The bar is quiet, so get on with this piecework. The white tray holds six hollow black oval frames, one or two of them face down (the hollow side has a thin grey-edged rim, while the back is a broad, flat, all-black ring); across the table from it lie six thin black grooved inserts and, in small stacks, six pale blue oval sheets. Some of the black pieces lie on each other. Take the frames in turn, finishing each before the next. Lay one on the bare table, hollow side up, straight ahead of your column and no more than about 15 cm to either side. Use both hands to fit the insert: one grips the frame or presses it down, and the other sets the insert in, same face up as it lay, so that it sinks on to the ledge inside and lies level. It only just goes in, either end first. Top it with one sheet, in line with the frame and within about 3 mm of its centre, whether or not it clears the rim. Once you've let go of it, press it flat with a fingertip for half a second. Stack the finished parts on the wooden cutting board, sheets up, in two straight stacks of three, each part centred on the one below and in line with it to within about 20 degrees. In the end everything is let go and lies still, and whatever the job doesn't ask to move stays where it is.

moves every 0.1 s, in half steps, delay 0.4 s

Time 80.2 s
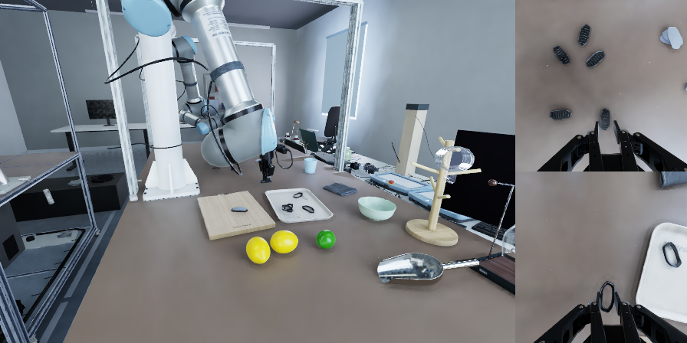C517 R507610554500600499543499410031 L462610629500600500600500502033

R485504509
R492504502
R496504500
hold
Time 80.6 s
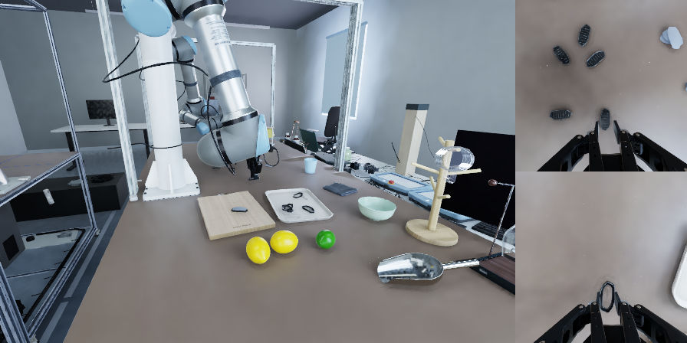C517 R496611564500600501548500412031 L462610629500600500600500502033

hold
hold
hold
hold
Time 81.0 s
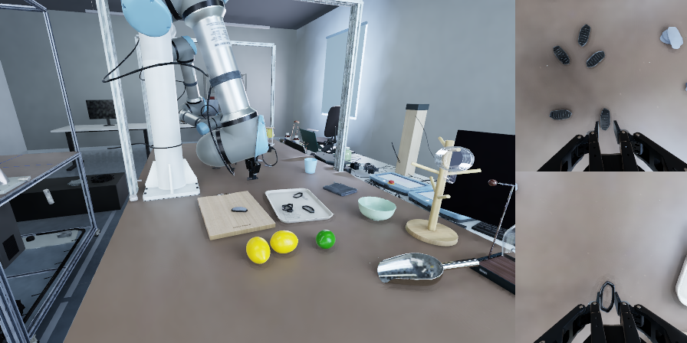C517 R495611565500600500548500413031 L462610629500600500600500502033

R502506499 L499512503
R502514499 L499524503
R502522499 L499536505
R502528499 L499544505
R499528498 L499542505
R499524498 L499536505
R499522498 L499530503
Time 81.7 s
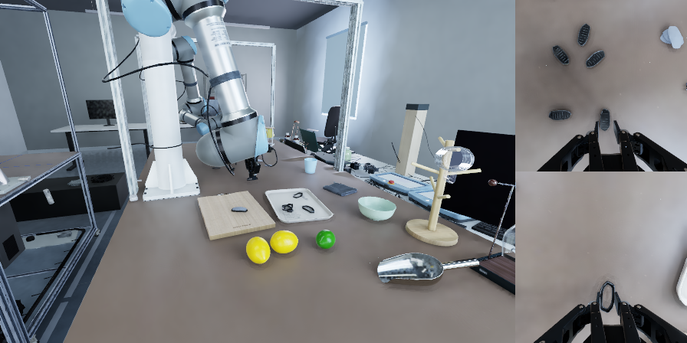C517 R495612565500600500548500413031 L462611630500600500600500502033

R499516498 L498522501
R499514498 L499516498
R499508498 L499510498
R500506500 L499506498
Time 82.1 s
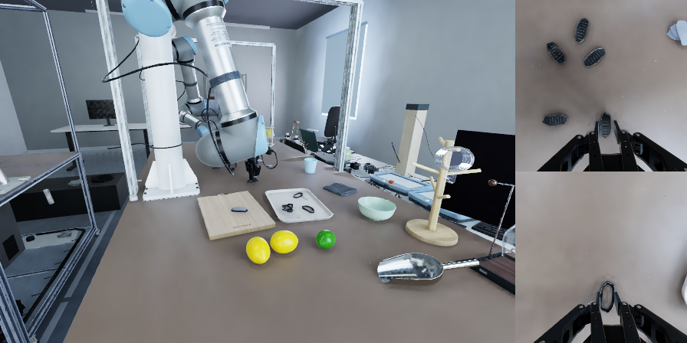C517 R495615565500600500548500413031 L462616630500600500600500502033

R500504500500502500514 L499502498500498500466
R500502500500502500512 L499502498500498500466
R500502500500502500512 L499500498500500500466
R500500500500500500512
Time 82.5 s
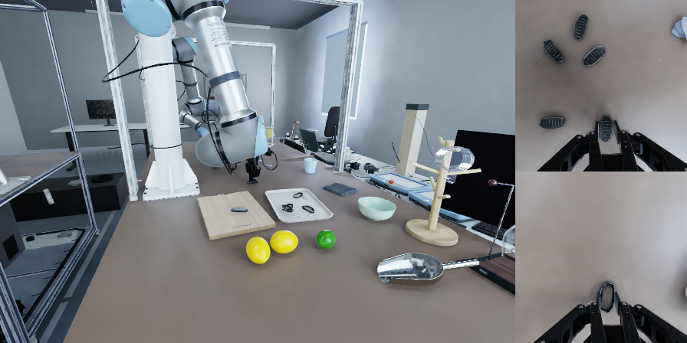C517 R495616565500600500548500413031 L462617631500600500600500502033

R500490500500500500507 L500500500500500500478
R500482500 L500500500500500500478
R497482499508500486500 L500500500500500500478
R497484499516500472500
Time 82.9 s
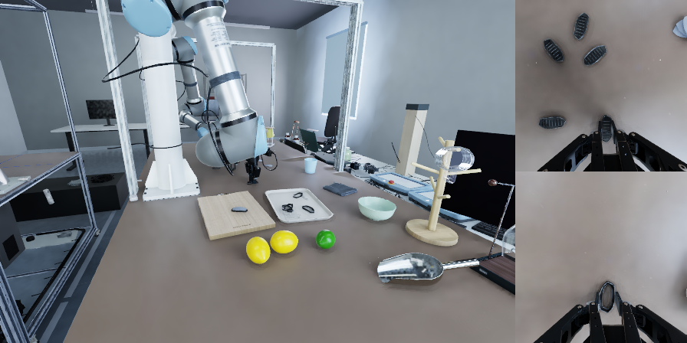C517 R495617565500600500548500412039 L462618630500600500600500503021

R496488498522500459500
R495492499527502451500
R493492500529502448500
R493492500530502445500
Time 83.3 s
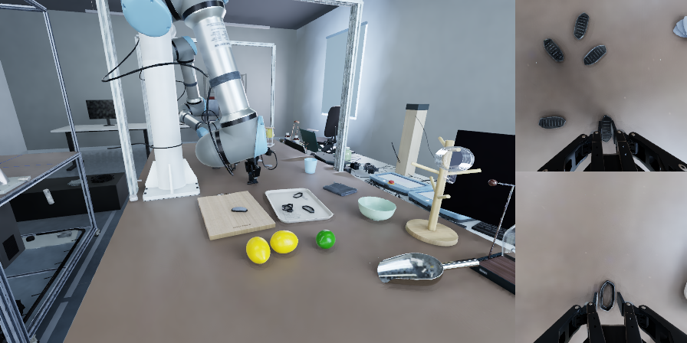C517 R495616564503600501548500412042 L462618630500600500600500503021

R493492500532502444500
R493492500532502444500
R492492498532502444500
R492492498531502442500
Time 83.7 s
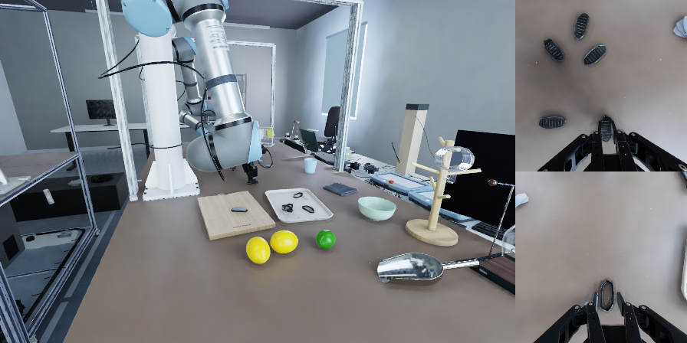C517 R494615564521597510547499412042 L462618630500600500600500503021

R492490498531502442500
R491492496531502442500
R492494495531502442500
R492492495531502442500
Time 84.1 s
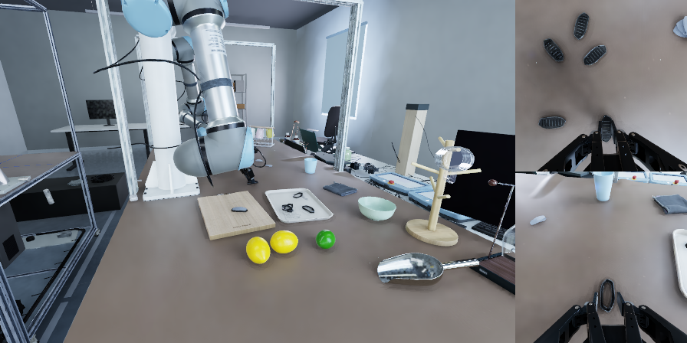C517 R493615564543588522547500412042 L462618630500600500600500503021

R492500495523500456500
R495508496517500469500
R497510495509500483500
R498510497505500492500
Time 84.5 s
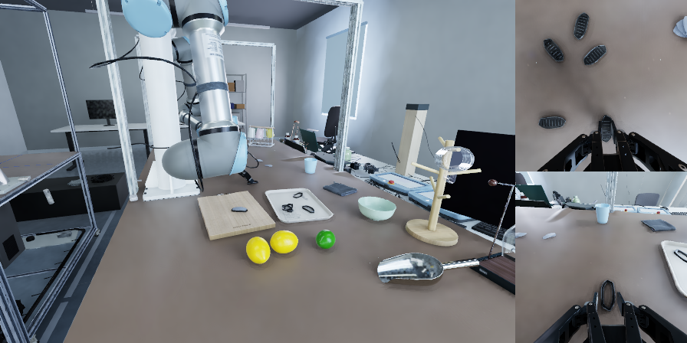C517 R492614564562571532546500411042 L462618630500600500600500503021

R500508500502500496460
R498504501501500497460
R499502503500500500460
hold
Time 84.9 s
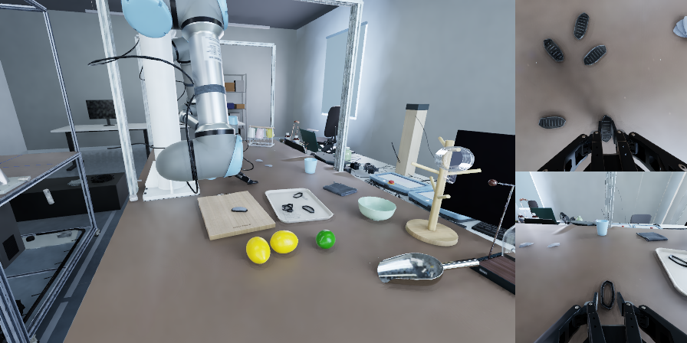C517 R492615563572558537546500411042 L462618630500600500600500503021

R501498502500500500472 L500494500
R500500500500500500472 L500490500
R500500500500500500472 L500484500
L502482499
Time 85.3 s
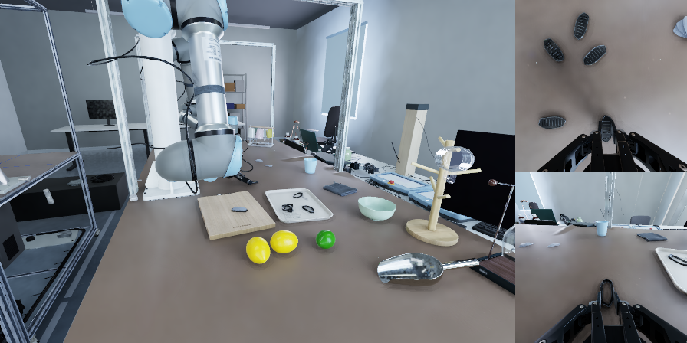C517 R492616563573557538546500411029 L462618630500600500600500503021

L503480501
L503482501
L503482501
L501484502
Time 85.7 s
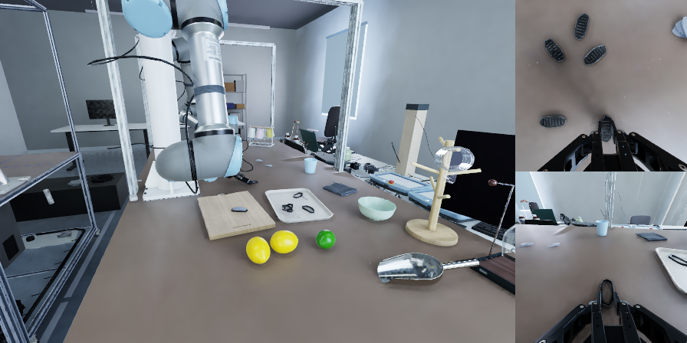C517 R492616563573557538546500411029 L462617630500600500600500503021

L500486500
L500486500
L501488502
L501488502
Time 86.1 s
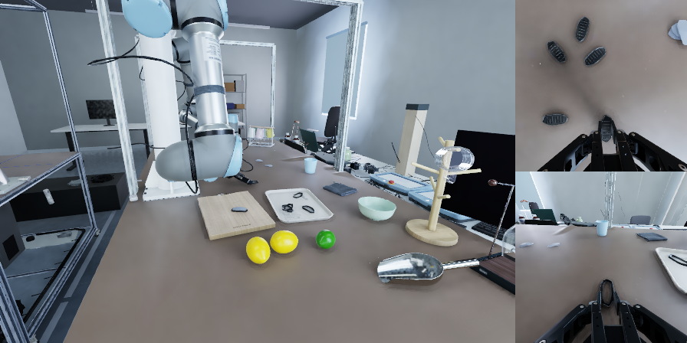C517 R492616563573557538546500411029 L462615630500600500600500503021

L501490502
L501490502
L501490502
L501490502
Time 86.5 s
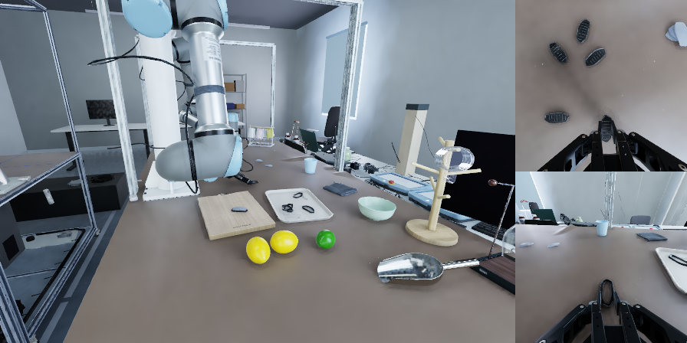C517 R492616563573557538546500411029 L462613630500600500600500503021

L501490502
R500502500 L501490502
R500502500 L501490502
R500502500 L503490501
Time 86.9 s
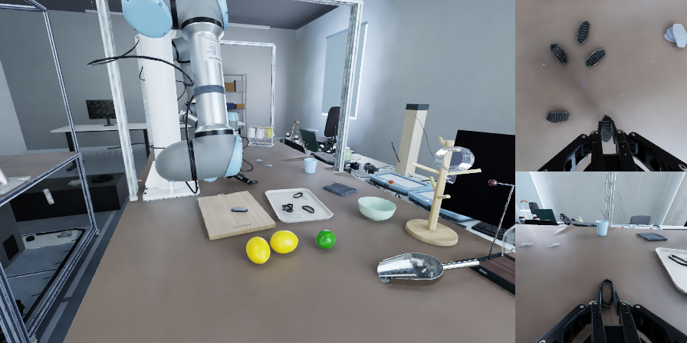C517 R492616563573557538546500411029 L462612630500600500600500503021

R500502500 L501492502
R500500500 L501494502
L500496500
L500496500
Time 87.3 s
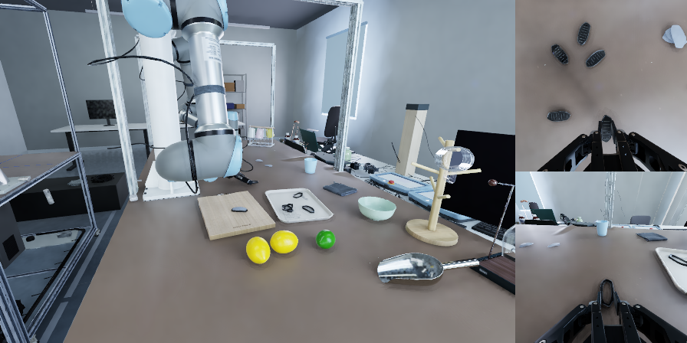C517 R492616563573557538546501411029 L462611630500600500600500503021

hold
hold
hold
hold
